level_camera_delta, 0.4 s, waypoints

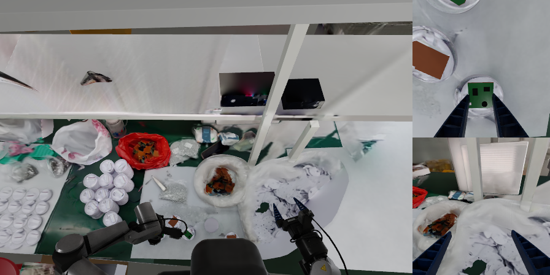R 313 1075 269, -29 30 91, 96 5 29, 87. L -232 1275 185, 0 100 0, -16 0 -99, 31. Camera 1299, -1 88 47, 100 1 0

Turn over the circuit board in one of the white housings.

R378510512471482537468 L563412540510496448489
